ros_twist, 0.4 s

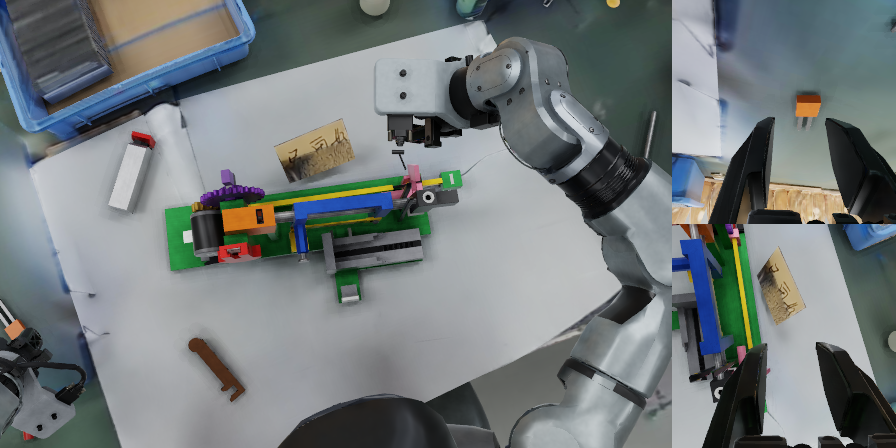R 354 -126 192, 25 49 -84, 94 -32 9, 31. L 259 383 43, 41 16 -90, -37 93 0, 33. Camera 155 4 824, 17 -5 -98, -30 -95 0

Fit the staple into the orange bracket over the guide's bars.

right_twist: {linear: {x: 0.000, y: 0.000, z: 0.000}, angular: {x: 0.00, y: 0.00, z: 0.00}}
right_gripper: {position: 0.032}
left_twist: {linear: {x: -0.002, y: 0.001, z: 0.000}, angular: {x: 0.02, y: 0.01, z: 0.00}}
left_gripper: {position: 0.034}
